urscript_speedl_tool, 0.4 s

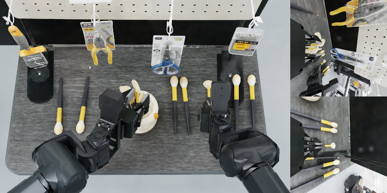R 193 1124 444, 2 72 69, 100 0 -2, 7. L -17 987 415, 44 40 80, 90 -13 -43, 36. Camera 1143, 0 92 39, 100 0 0

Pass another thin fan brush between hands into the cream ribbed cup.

speedl(in_tool([0.003, -0.002, -0.032, 0.00, 0.00, 0.00]), a=5) # right
rq_move(255) # right
speedl(in_tool([0.006, 0.000, -0.014, 0.00, 0.00, 0.00]), a=5) # left
rq_move(168) # left
